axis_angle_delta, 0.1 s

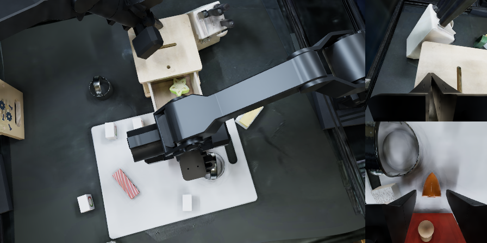R -19 -42 37, 0 0 -100, 0 100 0, 50. L 257 -48 123, 4 -61 -79, -99 -12 4, 0. Camera -119 -11 704, 23 -6 -97, -25 -97 0

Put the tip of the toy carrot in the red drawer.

right position: 0.0 0.0 -0.5; rotation: 0.02 0.01 -1.00 0.5; gripper: 5.2
left position: -0.3 0.0 -0.9; rotation: 0.73 0.64 -0.23 1.9
